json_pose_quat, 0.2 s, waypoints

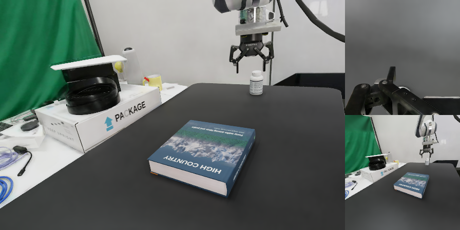R 533 -388 138, 1 -1 -100, 94 35 1, 90. Camera 316 429 354, 55 -73 -40, -83 -55 -13
{"arm": {"position": [0.533, -0.388, 0.138], "rotation": [0.007, 0.571, 0.821, -0.001], "gripper": 0.090}}

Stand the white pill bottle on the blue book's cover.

{"arm": {"position": [0.537, -0.446, 0.144], "rotation": [-0.002, 0.520, 0.854, 0.001]}}
